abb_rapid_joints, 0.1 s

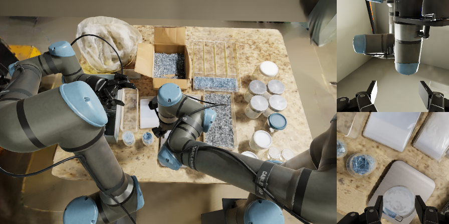R joints -30 -91 -120 -60 91 30, 331 17 124, 0 0 -100, 50 -87 0, 54. L joints -64 -112 -96 -177 55 15, 364 156 379, -41 -85 32, 90 -44 0, 70. Camera -14 20 1003, 45 0 -89, 2 -100 1
T_ROB_R: MoveAbsJ [-29.8,-91.2,-119.9,-60.1,91.4,29.9], vmax, fine, tool0;
T_ROB_R: g_MoveTo 54.1;
T_ROB_L: MoveAbsJ [-64.4,-112.5,-95.9,-176.7,55.1,15.0], vmax, fine, tool0;
T_ROB_L: g_MoveTo 70.3;

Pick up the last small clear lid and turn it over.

T_ROB_R: MoveAbsJ [-29.7,-90.9,-120.0,-59.5,91.3,30.6], vmax, fine, tool0;
T_ROB_R: g_MoveTo 13.6;
T_ROB_L: g_MoveTo 69.9;
